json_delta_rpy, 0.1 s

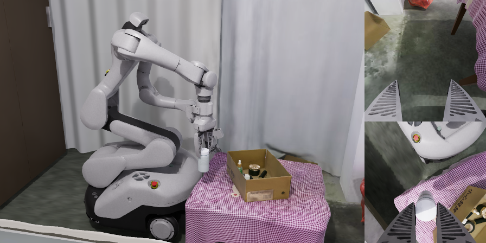R 417 -350 181, 1 0 -100, 53 85 0, 52. L 433 230 -143, 50 1 -86, -2 -100 -2, 119. Base. Camera 681 -1846 878, -22 91 -34, 97 23 0

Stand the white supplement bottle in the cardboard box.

{"right": {"position": {"x": -0.9, "y": -0.1, "z": 0.0}, "grip": 0.37}}
